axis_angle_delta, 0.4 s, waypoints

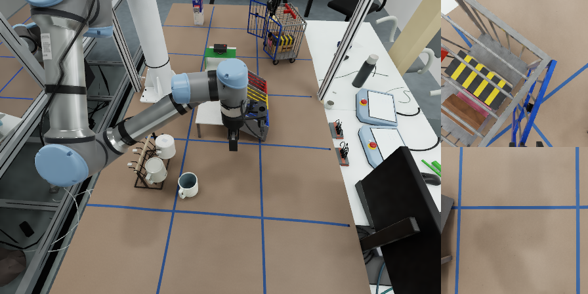R 451 -645 352, 6 8 -100, 0 -100 -8, 88. L 659 379 318, 0 0 -100, -63 -78 0, 26. Camera 436 -1135 1007, -4 57 -82, 100 7 0

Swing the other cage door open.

right position: -4.3 16.9 -0.2; rotation: 0.25 -0.42 0.87 30.0
left position: -5.4 -8.7 0.0; rotation: 0.01 0.00 1.00 33.1; gripper: 2.6
